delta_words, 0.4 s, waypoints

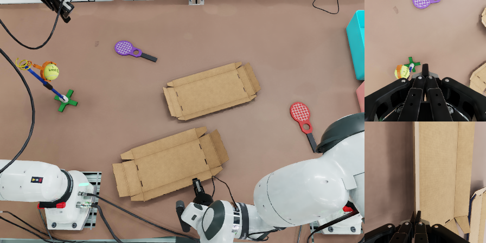R 10 1002 92, -20 71 67, -21 -70 68, 4. L -407 624 578, -3 100 3, 86 4 -51, 0. Camera 1036, -4 94 33, 100 4 0

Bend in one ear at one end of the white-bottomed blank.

R right 30 up 8 tipnear 8 cw 3 tipright 1 close 4 L right 31 down 24 near 55 cw 14 tipright 1
